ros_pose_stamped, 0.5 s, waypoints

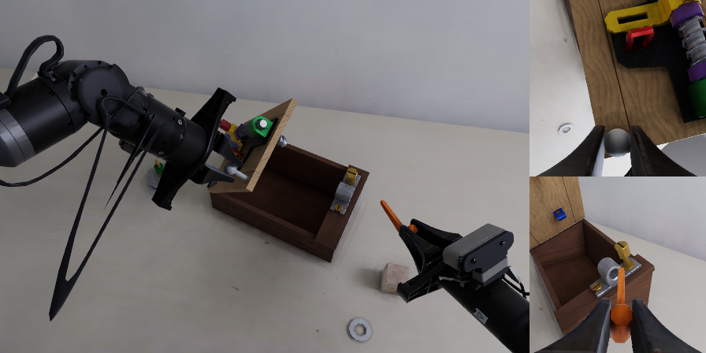R 335 -217 175, 74 63 -24, 64 -77 -1, 14. L 339 56 253, 30 -50 -81, 77 -37 52, 18. Camera 9 -63 697, 59 12 -80, 20 -98 0
right_pose: {position: {x: 0.3351, y: -0.2165, z: 0.1749}, orientation: {x: -0.741, y: -0.268, z: -0.578, w: 0.214}}
right_gripper: {position: 0.0135}
left_pose: {position: {x: 0.3390, y: 0.0557, z: 0.2526}, orientation: {x: 0.828, y: 0.467, z: 0.009, w: 0.310}}
left_gripper: {position: 0.0180}

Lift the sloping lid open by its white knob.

right_pose: {position: {x: 0.3346, y: -0.2170, z: 0.1754}, orientation: {x: -0.741, y: -0.268, z: -0.577, w: 0.213}}
right_gripper: {position: 0.0000}
left_pose: {position: {x: 0.3484, y: 0.1111, z: 0.2684}, orientation: {x: 0.811, y: 0.480, z: 0.012, w: 0.335}}
left_gripper: {position: 0.0127}
